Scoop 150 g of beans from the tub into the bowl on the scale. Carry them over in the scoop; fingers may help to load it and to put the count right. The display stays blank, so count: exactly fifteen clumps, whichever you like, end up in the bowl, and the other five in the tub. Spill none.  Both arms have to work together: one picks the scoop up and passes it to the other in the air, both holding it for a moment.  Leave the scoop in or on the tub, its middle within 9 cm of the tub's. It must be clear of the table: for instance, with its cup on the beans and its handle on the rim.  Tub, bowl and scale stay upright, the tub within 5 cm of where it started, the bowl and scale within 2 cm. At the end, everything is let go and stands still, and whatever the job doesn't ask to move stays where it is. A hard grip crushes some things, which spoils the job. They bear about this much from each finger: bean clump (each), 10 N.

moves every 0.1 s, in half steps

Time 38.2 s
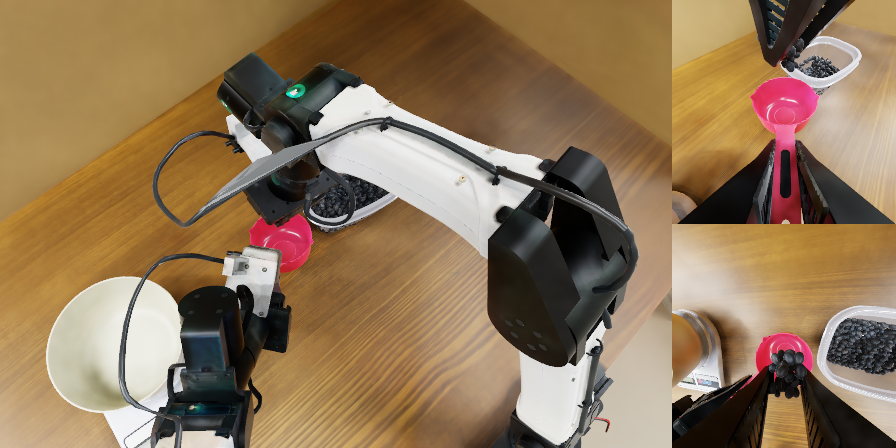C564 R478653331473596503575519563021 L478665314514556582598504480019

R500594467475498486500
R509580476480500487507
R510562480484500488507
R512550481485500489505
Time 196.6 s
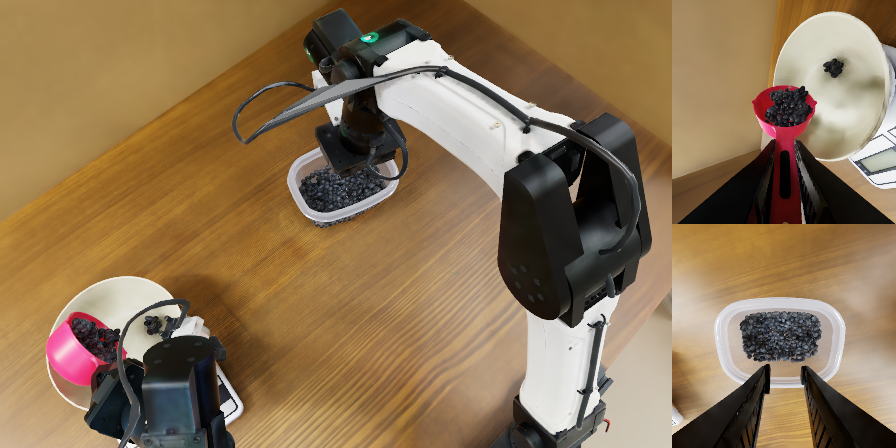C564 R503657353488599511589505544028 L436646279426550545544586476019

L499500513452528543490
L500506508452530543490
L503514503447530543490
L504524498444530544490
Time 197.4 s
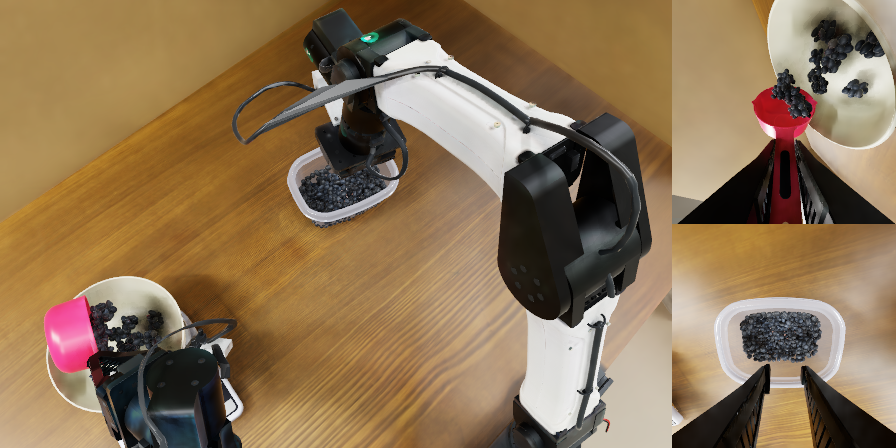C564 R503657353488599511589505544028 L435643282423536552495579438019

L506528500453526530490
L506526500466518520490
L507528498475512512490
L507526501482508505490
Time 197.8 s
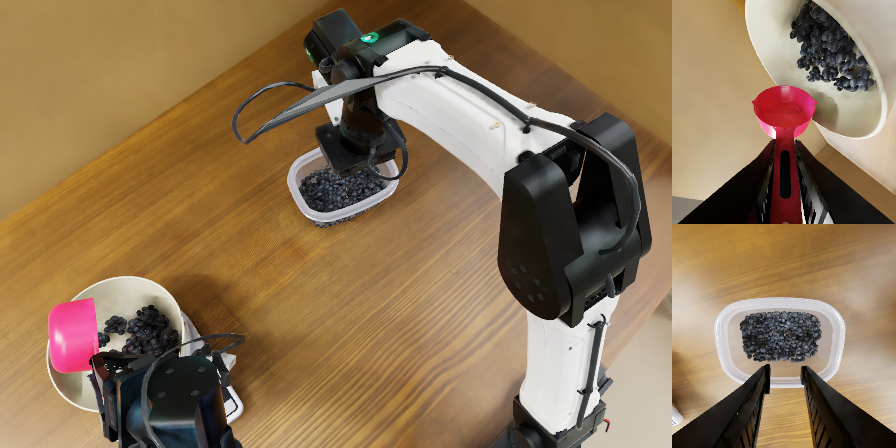C564 R503657353488599511589505544028 L435643282423535553483570430019

L507526501486506503490
L507526501489506501490
L507526501489504501490
L507524501492504500490
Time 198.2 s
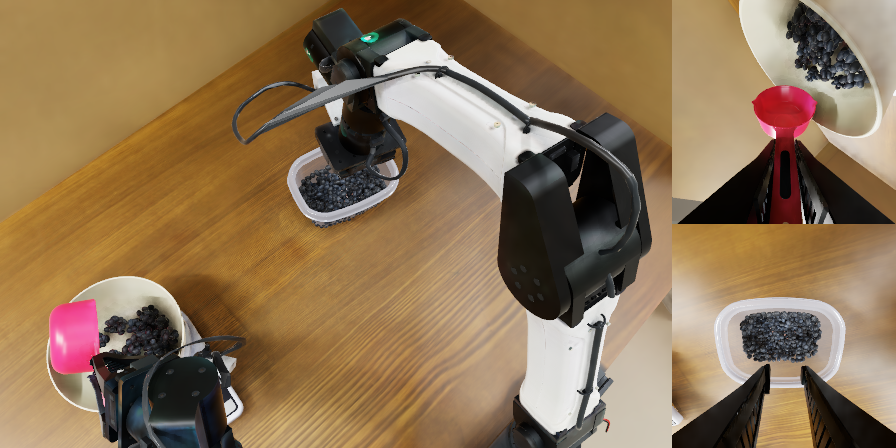C564 R503657353488599511589505544028 L435643282423535553481568429019

L506522503493504499490
L506516503494504500490
L506508503
L506504503
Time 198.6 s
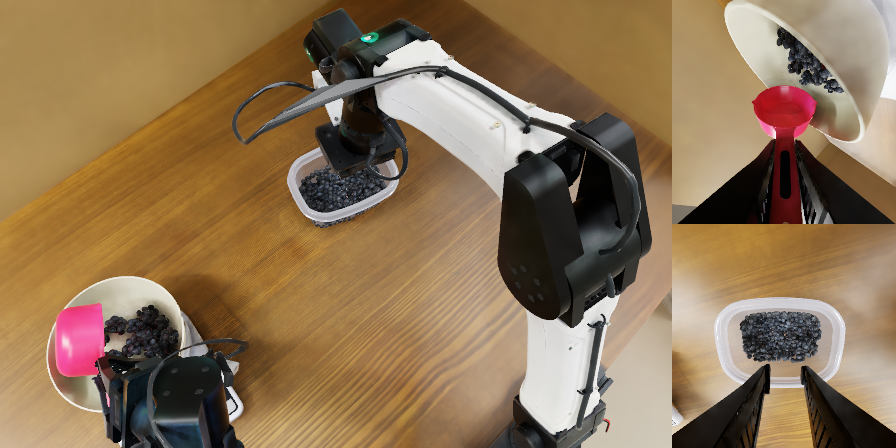C564 R503657353488599511589505544028 L436646281423536553480565427019

L503502503
hold
hold
hold
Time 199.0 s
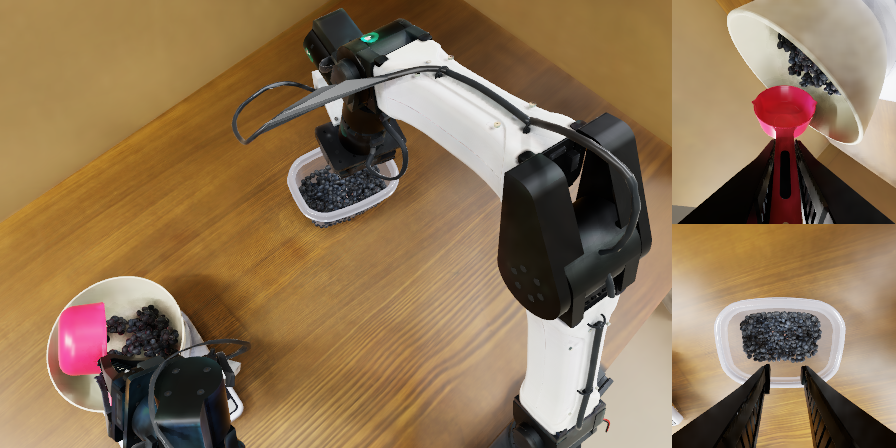C564 R503657353488599511589505544028 L436646282424537554480565427019

hold
L500492500507494493490
L500486497512488487490
L500466500530476473490
L500434508551464462490
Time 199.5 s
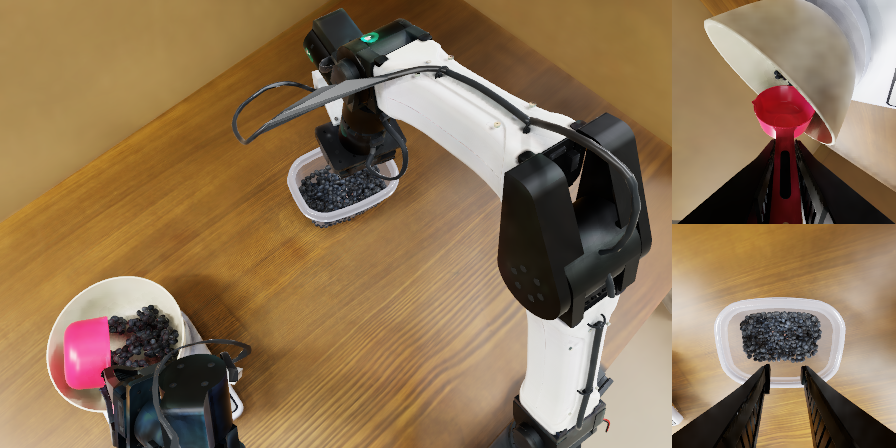C564 R503657353488599511589505544028 L436650279424543549486563423019

L501410514570454456490
L498398514583446451490
L498398511588444448490
L498402511591444445490
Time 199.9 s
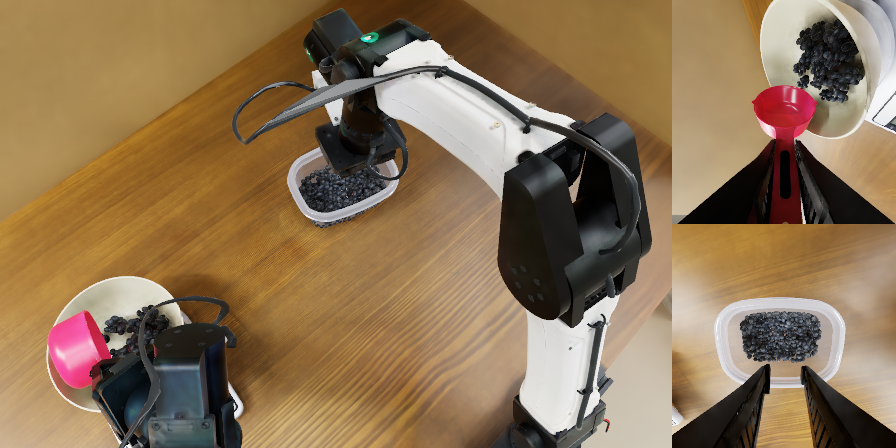C564 R503657353488599511589505544028 L437643279424550542517578440019

L505414513588454439490
L509424517585462431490
R495492490500496500512 L524440522574482424490
R489482482500490500512 L532452527569498419490
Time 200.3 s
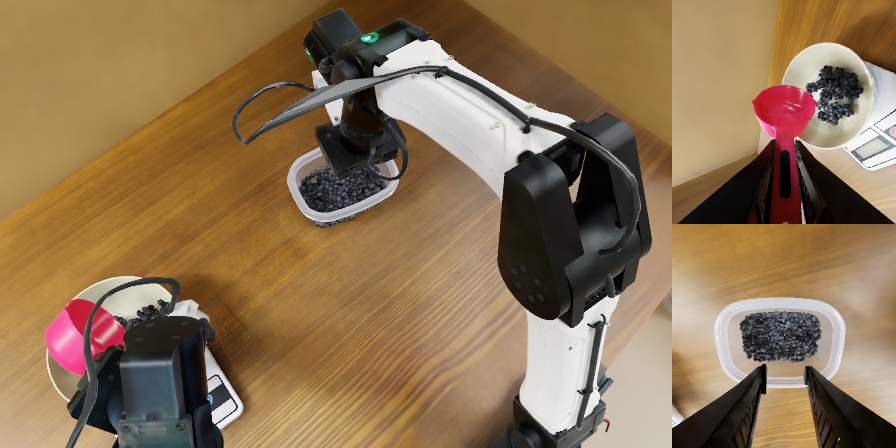C564 R503657353489599511589505544037 L439636280435559548555580477019

R474460460497480500506 L545466531560514417490
R459436441499470501500 L554480530553524416490
R437414426503458506500 L569502528544532416490
R430402417503454508500 L582512532542538416490
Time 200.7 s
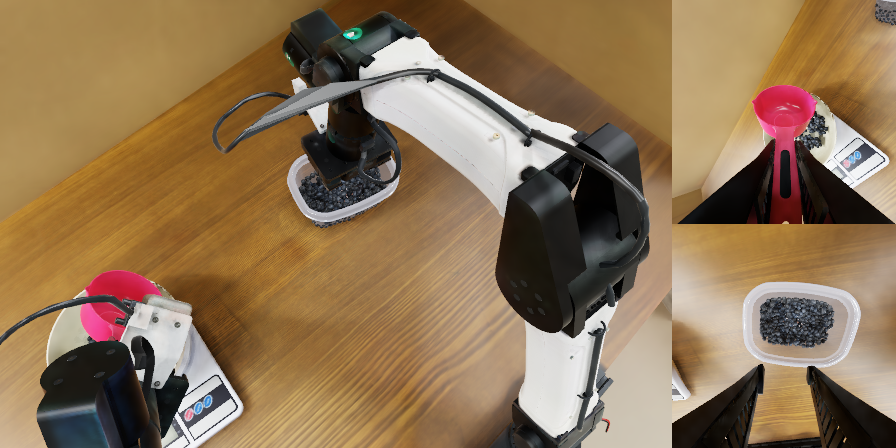C564 R499650344490599506583505555040 L444636285465563570581557490019

R428410410502450510500 L601522538539540416490
R428426404501446511500 L615528540539540416490
R427452399499444510500 L625542544536540419490
R430468396498444509500 L628564541525538422490
